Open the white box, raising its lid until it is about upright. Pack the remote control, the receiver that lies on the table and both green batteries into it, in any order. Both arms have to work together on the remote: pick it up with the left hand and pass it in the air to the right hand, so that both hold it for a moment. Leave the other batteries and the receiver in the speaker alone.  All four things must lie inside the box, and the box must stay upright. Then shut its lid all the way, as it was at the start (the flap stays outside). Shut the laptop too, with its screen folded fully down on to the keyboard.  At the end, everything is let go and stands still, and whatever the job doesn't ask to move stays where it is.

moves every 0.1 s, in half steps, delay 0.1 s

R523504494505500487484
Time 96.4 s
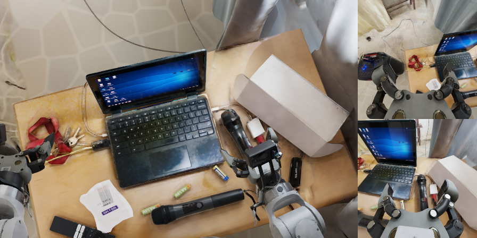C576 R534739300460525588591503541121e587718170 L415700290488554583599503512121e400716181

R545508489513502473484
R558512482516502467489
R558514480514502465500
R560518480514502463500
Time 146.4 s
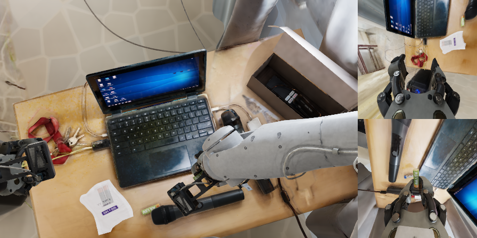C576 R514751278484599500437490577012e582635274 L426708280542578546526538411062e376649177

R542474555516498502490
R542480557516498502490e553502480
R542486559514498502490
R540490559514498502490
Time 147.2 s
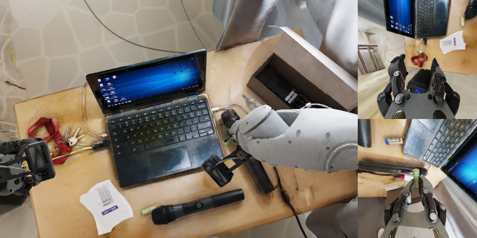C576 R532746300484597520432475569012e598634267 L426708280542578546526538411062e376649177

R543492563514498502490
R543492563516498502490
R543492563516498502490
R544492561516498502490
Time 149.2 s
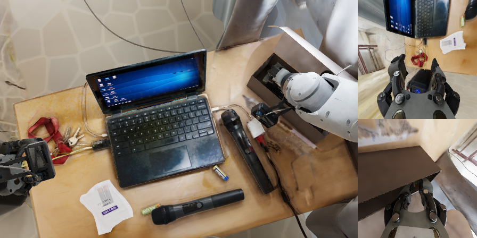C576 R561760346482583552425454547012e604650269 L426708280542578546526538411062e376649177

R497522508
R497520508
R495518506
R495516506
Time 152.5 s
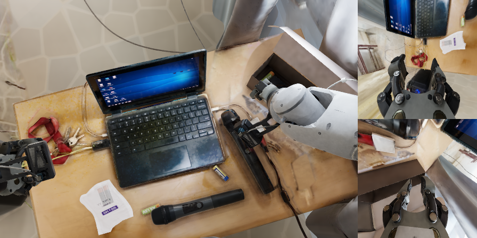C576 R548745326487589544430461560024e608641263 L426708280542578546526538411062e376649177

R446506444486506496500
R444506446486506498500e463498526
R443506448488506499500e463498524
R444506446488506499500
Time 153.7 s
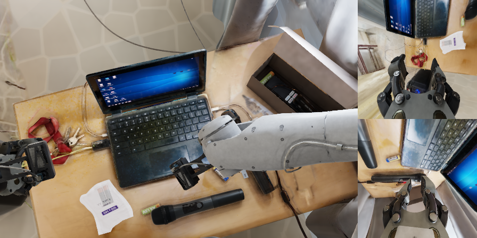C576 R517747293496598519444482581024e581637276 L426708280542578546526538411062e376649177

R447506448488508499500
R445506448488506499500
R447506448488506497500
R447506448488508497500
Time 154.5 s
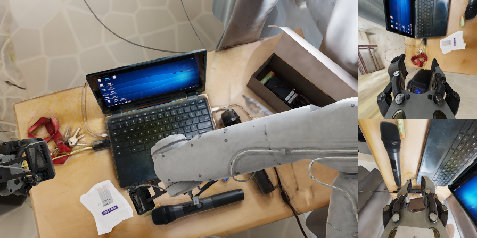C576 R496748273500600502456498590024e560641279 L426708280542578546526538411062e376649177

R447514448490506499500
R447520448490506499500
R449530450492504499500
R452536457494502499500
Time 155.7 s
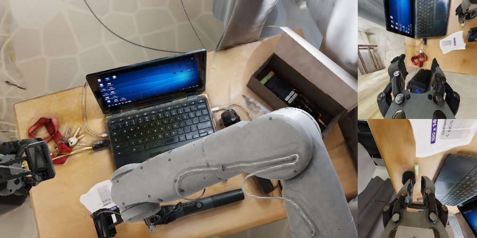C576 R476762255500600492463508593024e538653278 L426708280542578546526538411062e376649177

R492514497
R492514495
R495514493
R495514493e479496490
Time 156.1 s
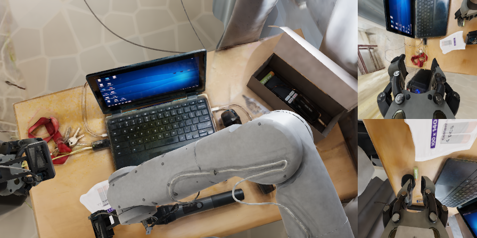C576 R475764254500600493462507592024e534653277 L426708280542578546526538411062e376649177

R494512495e479492488
R498504502
hold
hold
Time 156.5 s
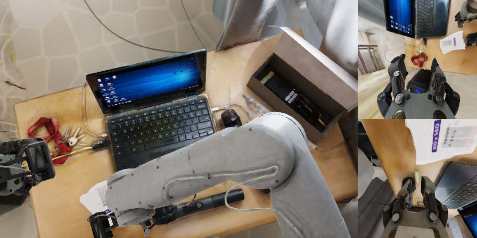C576 R474766253500600492462507592024e532653275 L426708280542578546526538411062e376649177

hold
R502514500500502500500
R502524500
R502526498
R500522496
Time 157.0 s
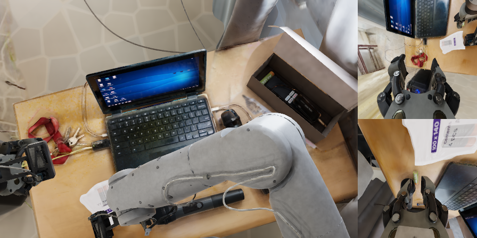C576 R474768254500600493463507593024e531654275 L426708280542578546526538411062e376649177

R500520496
R502518496e487502493
R502512496e487496493
R502510500
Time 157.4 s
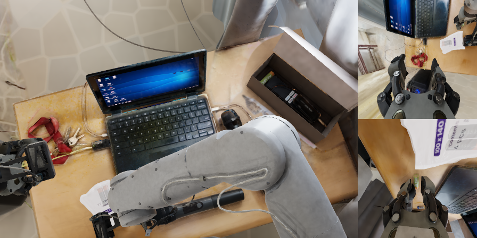C576 R474772253500600492464507593024e530656275 L426708280542578546526538411062e376649177

R500512502
R500514500
R500510496
R500506496500500500476
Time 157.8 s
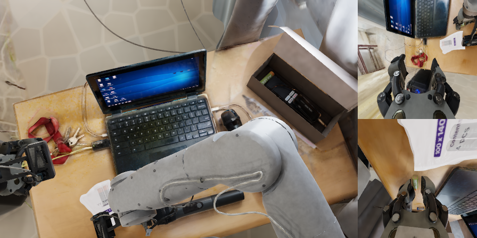C576 R474774253500600493463507593024e529656274 L426708280542578546526538411062e376649177

R500504498500500500476
R502502498500500498486
R502502498500500498489
R500502498500500500489
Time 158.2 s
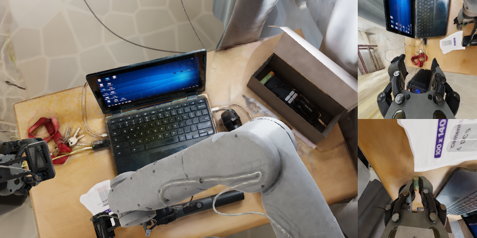C576 R474774253500600493464507593012e528656274 L426708280542578546526538411062e376649177

R500502498498500500489
hold
hold
hold
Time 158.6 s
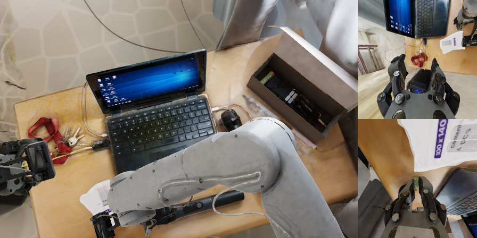C576 R474774253501600492463507593012e528656274 L426708280542578546526538411062e376649177

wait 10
R499490508
R496478520
R490458533
R487444541
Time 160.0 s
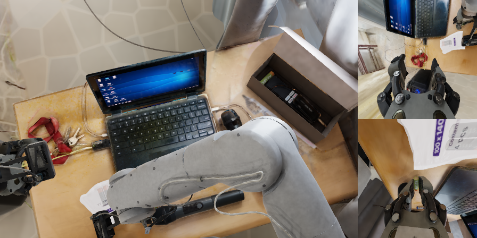C576 R474772254501600491463509593012e529655274 L426708280542578546526538411062e376649177

R499438542506500503490
R511438543508498503490
R530442539508494503490
R538444538508492503490
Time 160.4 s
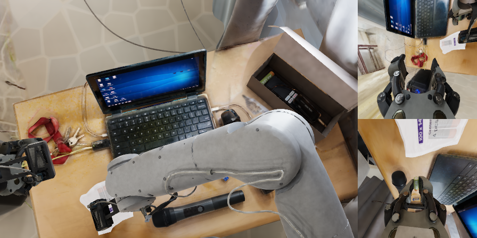C576 R475761262500600494462505592012e534647275 L426708280542578546526538411062e376649177

R544448537508494503490
R544450541510494503490
R548458543510492501490
R549464546510492501490
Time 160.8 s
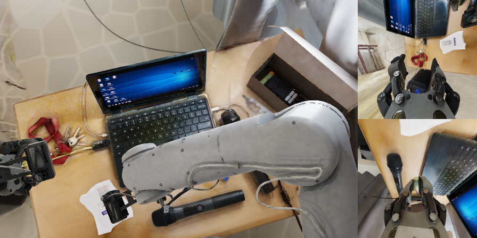C576 R484752269499600500456500590012e544638276 L426708280542578546526538411062e376649177

R553472548510494503490
R553478548508494503490
R555484550508494503490
R553488552510494503490e562492501
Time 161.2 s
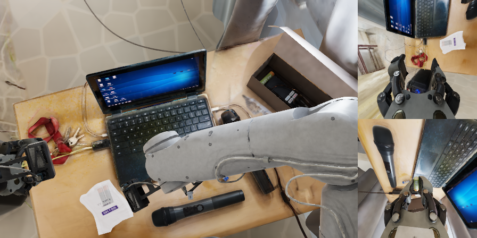C576 R494748278497600506451494587012e555633275 L426708280542578546526538411062e376649177

R555490550510494501490e562496501
R555492548508494503490
R555492548508494503490
R555492550508496503490
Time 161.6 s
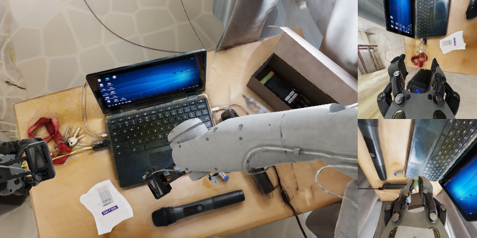C576 R505746288495599512446487583012e566632275 L426708280542578546526538411062e376649177

R553492550508494503490
R555492550508494503490
R555492550508496501490
R553492550508496501490
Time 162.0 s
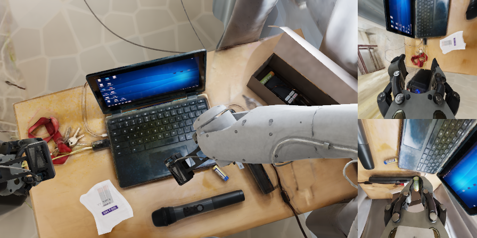C576 R515746298493598517441482579012e577631274 L426708280542578546526538411062e376649177

R551492550510494503490
R553492552510494503490
R555492550508494503490
R555492552508496503490
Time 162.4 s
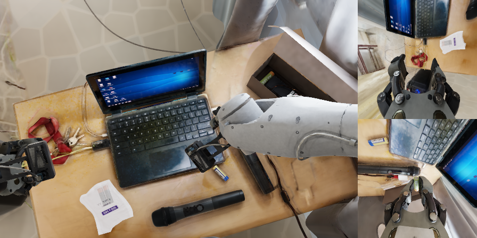C576 R526745307491597522437477574012e586632271 L426708280542578546526538411062e376649177

R554492554510496503490
R555492552510494503490e554520482
R555492550508496503490e555520480
R553492552508496505490
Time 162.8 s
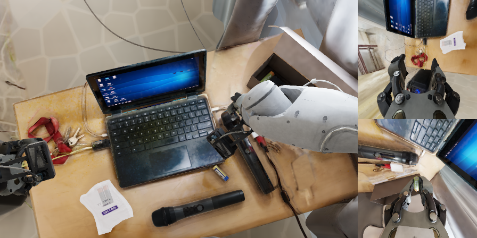C576 R536744317488595527433472569012e596635268 L426708280542578546526538411062e376649177

R552492554510496505490
R557492552510496503490
R557492552508496503490
R555490552508496503490
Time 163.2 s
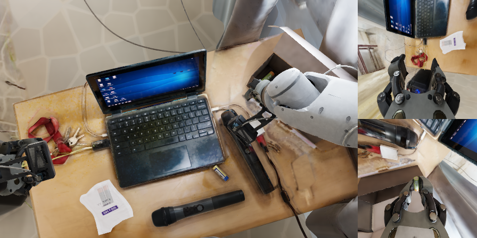C576 R547744327484593532430467563012e604638265 L426708280542578546526538411062e376649177

R554492554510494503490
R554496554510494503490
R547516549508498501490
R537536544508498501490
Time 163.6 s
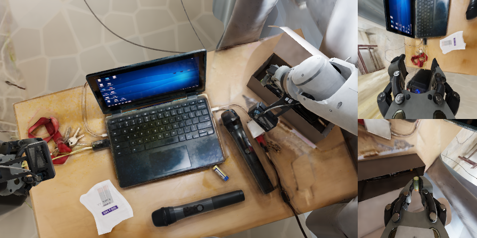C576 R557744337481591537428462558012e607640263 L426708280542578546526538411062e376649177

R521558526
R510566515
R499544506
R497536506
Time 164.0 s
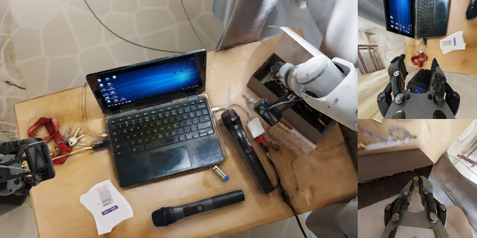C576 R561754342480590538427460556012e605645267 L426708280542578546526538411062e376649177

R495536511
R497540508
R497528506
R497520506
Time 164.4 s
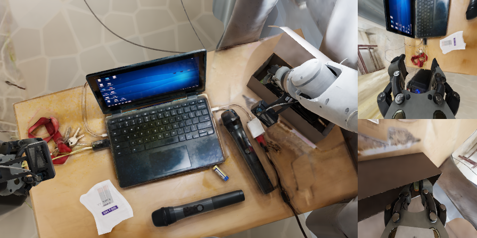C576 R560761343480590538427461556012e602649270 L426708280542578546526538411062e376649177

R497516508
R497516506
R497514506
R497512506
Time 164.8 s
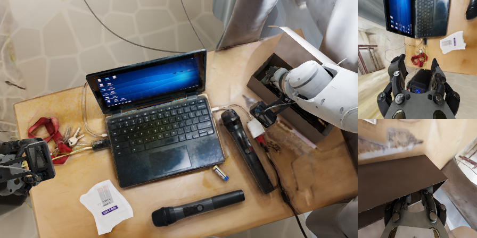C576 R560765344481590538427461556012e600651272 L426708280542578546526538411062e376649177

R497512506
R495512506
R496506504
R498500504500500500514
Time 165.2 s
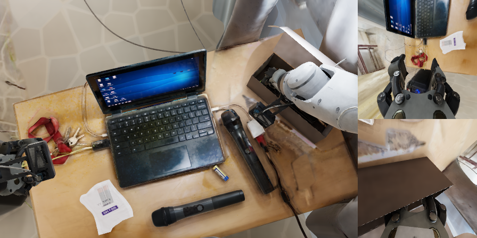C576 R560768344481590538427461556012e599653273 L426708280542578546526538411062e376649177

R497496506500500500514
R498496504502500500511
R498498504
hold
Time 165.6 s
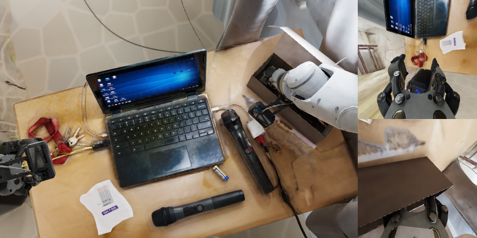C576 R560768345481590538427461556024e599653273 L426708280542578546526538411062e376649177

hold
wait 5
R503474494
R505448489
R505428489
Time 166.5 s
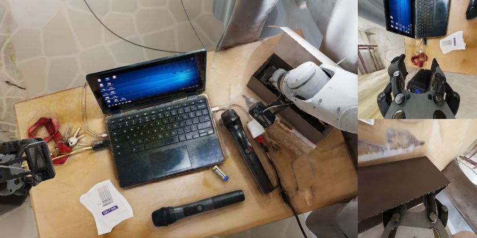C576 R560765344481590538427461556024e600651272 L426708280542578546526538411062e376649177

R505424490
R503422490
R501422488502502502500
R499422490506508505500
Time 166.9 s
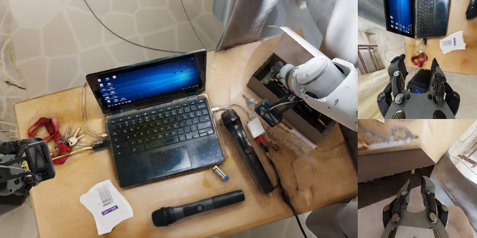C576 R561751341481590538427461556024e606644266 L426708280542578546526538411062e376649177

R495424493508510505500
R490424495511514505476
R486424496513518505476
R485424494513520505487
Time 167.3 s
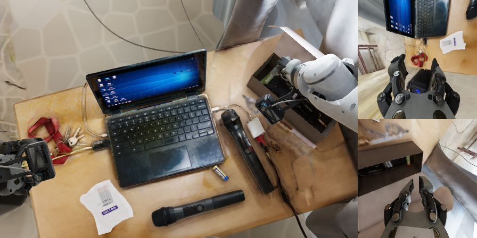C576 R561737340483587546434456560007e612640258 L426708280542578546526538411062e376649177

R482422496515520506500
R480422496515520506500e521500474
R480424496515520506500e517500478
R489426509515522510500
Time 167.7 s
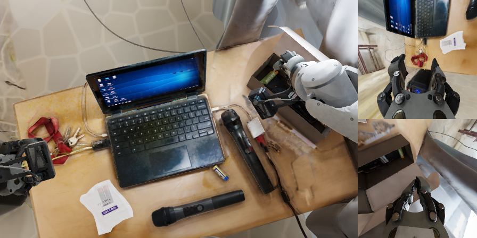C576 R559722340489582557445448565000e616639253 L426708280542578546526538411062e376649177

R498430520515524512500
R516450540511524511500
R527470551505520513500
R538490560501520512500
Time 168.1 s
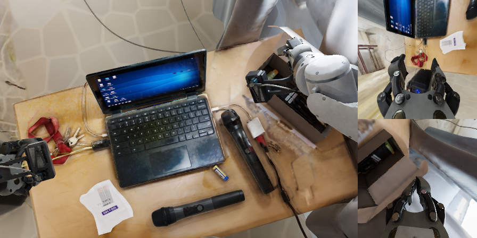C576 R560711345493576564461438569000e617638252 L426708280542578546526538411062e376649177

R540500561499516512500
R540504561499514512500
R542504561499516512500
R535520552498518514500
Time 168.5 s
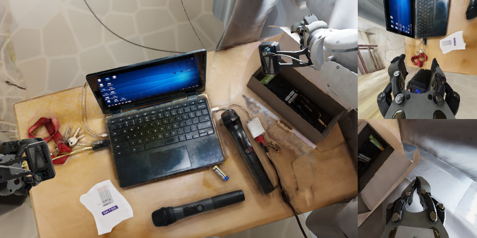C576 R567710358493576565476436573000e615639255 L426708280542578546526538411062e376649177

R529536543498520516500
R510552515496520516500
R493554493496520514500
R471534469495514513500
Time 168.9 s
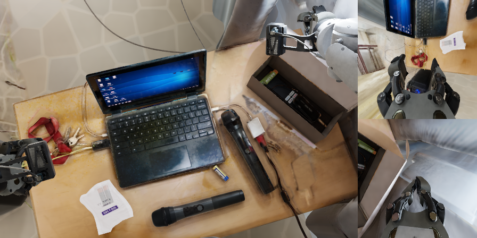C576 R572717364494575566495434575000e613641259 L426708280542578546526538411062e376649177

R461514453495510513500
R455502453494512515500
R455502453494514517500
R455506455494514517500
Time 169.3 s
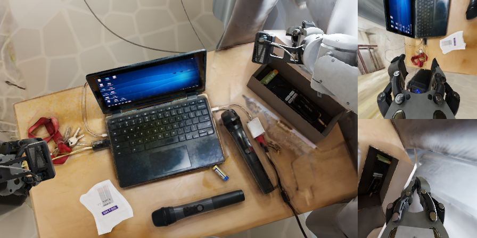C576 R565720356493577563510438578000e614643258 L426708280542578546526538411062e376649177

R457512453492514517500
R457518455492514517500
R459526455492514517500
R461532455492514517500
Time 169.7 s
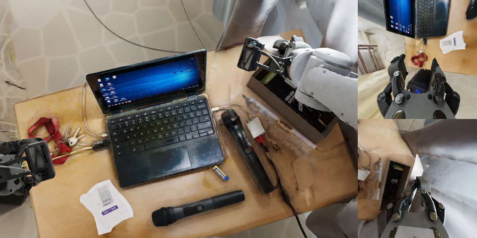C576 R556723348490579561527443578000e615644258 L426708280542578546526538411062e376649177

R463536456492514517500
R466540458490514515500
R468544458490514515500
R468548462490514515500
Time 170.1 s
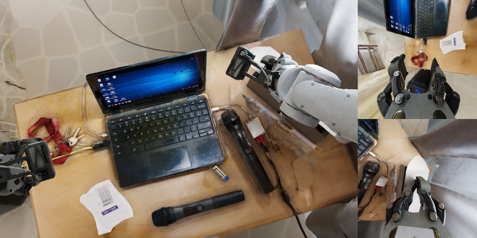C576 R550729340488581558542452577000e615647259 L426708280542578546526538411062e376649177

R470550465490514515500
R482532478493508509500
R484530482493506507500
R484530484495508510500
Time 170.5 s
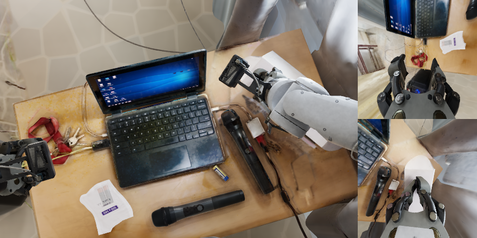C576 R545737335485583554553460575000e614649261 L426708280542578546526538411062e376649177

R486534482495508510500
R491522487495504506500
R493518491496504504500
R493516493498504504500
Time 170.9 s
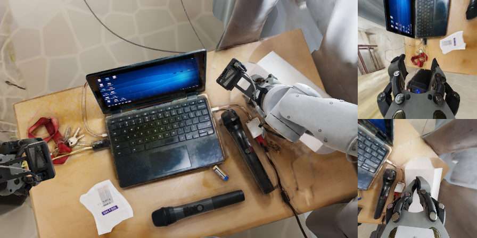C576 R543742333484583553559465573000e613651262 L426708280542578546526538411062e376649177

R493518493498504504500
R493516493498504504500
R494514495498504504500
R494514495498504504500
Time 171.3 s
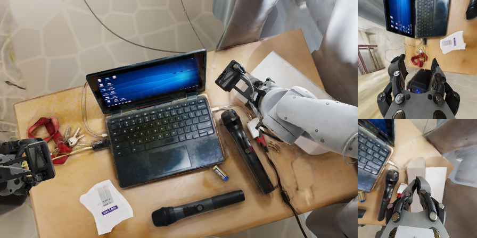C576 R542745332483584552563468571000e612653263 L426708280542578546526538411062e376649177

R494514495498502504500
R496508496
hold
hold
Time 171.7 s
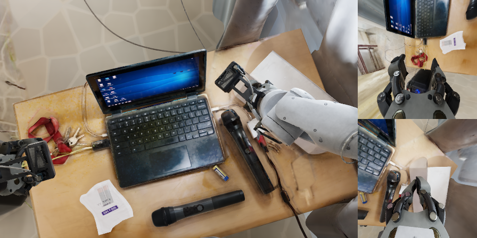C576 R542747331483584551564470571000e612654264 L426708280542578546526538411062e376649177

hold
R487494523496510504500
R477488546489522505500
R469480563489526505500
R465480565487526507500
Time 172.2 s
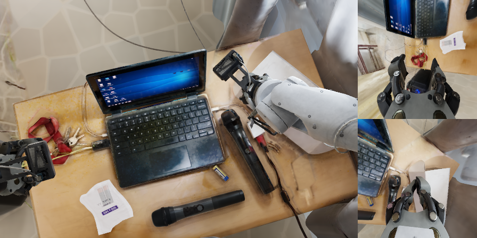C576 R539746337485586548572476565000e607653268 L426708280542578546526538411062e376649177

R467482565487526507500
R467482567487526505500
R465484565487526505500
R463482566487526507500
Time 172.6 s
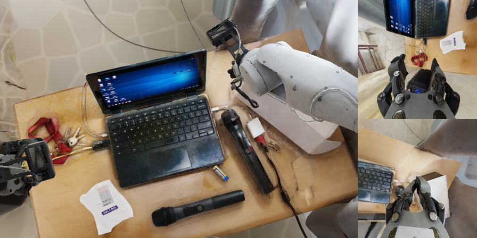C576 R534742349490590541585486551000e595653275 L426708280542578546526538411062e376649177

R463482564487526507500
R461482562487526507500
R450486553487524505500
R441486546489522505500
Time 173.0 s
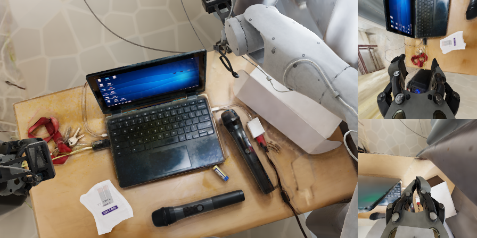C576 R527738362493594534594495534000e579655281 L426708280542578546526538411062e376649177

R427490524494516503500
R422494510498510504500
R420498491
R423500484
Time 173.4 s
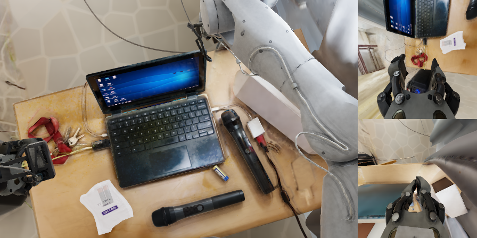C576 R514736367494595530597499524000e563659284 L426708280542578546526538411062e376649177

R426498476e450492495
R429498472e454488495
R457486469502496496500
R474480459500494498500
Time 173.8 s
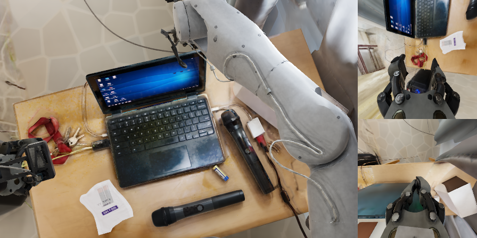C576 R501736362494595530597499524000e555658283 L426708280542578546526538411062e376649177

R497478457498494500500
R507478458498494500500
R513478451496492500500
R512478441496488498500
